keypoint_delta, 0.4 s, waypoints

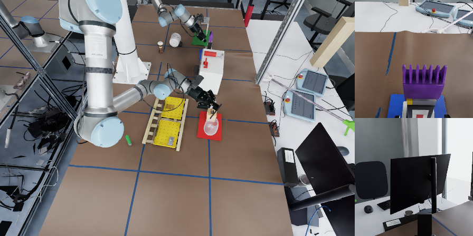R 216 754 598, 80 23 -55, -58 5 -82, 18. L 241 857 1398, 71 70 -6, -7 -2 -100, 59. Camera 1014, 1 82 57, 100 -1 0

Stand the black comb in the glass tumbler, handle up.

R509519491492488486512485514 L500500500500500504500500495
